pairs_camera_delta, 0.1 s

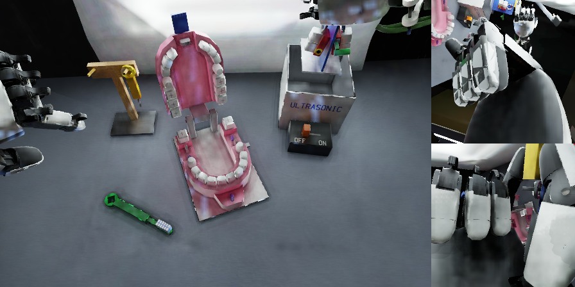R 211 -253 457, 14 -7 99, 98 11 -13, 13, tips 39 91 67, 40 53 73, 25 72 4, 39 72 -9, 54 69 -26. L -219 -8 364, 44 53 72, 84 -53 -12, 54, tips 28 -109 72, 31 -32 74, 17 -69 6, 32 -69 -7, 46 -70 -20. Camera 485, -5 -59 -81

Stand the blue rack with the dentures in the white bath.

R: position x=+3 y=+22 z=+31 rotation rx=-1.0 ry=+0.5 rz=+0.1 grip=-13 thumb thumb_x=+0 thumb_y=+0 thumb_z=+0 index index_x=+0 index_y=+0 index_z=+0 | L: position x=+0 y=+0 z=+0 rotation rx=-0.1 ry=+0.0 rz=+0.1 grip=+5 thumb thumb_x=+0 thumb_y=+0 thumb_z=+0 index index_x=+0 index_y=+0 index_z=+0
